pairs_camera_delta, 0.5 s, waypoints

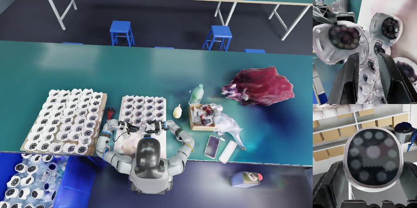R -71 164 1125, -99 11 -8, 13 72 -68, 61. L -137 180 1124, 79 32 52, -59 62 51, 22. Camera 1181, 3 -54 -84

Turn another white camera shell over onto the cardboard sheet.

R: position x=+0 y=+0 z=+0 rotation rx=+0.0 ry=-0.1 rz=-0.1 grip=-7 | L: position x=+19 y=+8 z=+14 rotation rx=-0.2 ry=+0.0 rz=-0.4 grip=-1
